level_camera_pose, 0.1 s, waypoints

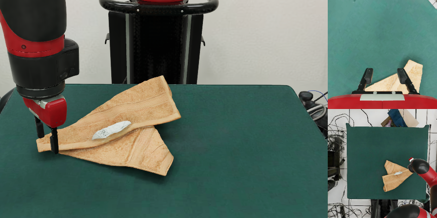R -193 421 507, -3 100 -5, -68 2 74, 42. Camera 516, 2 56 83, 100 -3 0
R452605377497600495432502574042

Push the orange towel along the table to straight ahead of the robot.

R433616384500600500450500586042
